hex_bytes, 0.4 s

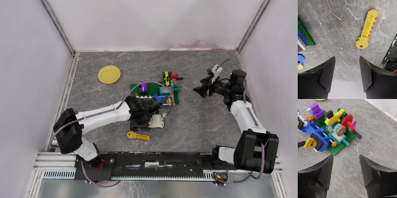R 229 774 502, -72 30 62, 65 1 76, 60. L -90 862 334, 7 99 13, -8 13 -99, 53. Camera 962, -3 88 48, 100 3 0

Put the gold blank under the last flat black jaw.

8008008008008008005157C390A88F73492482B616
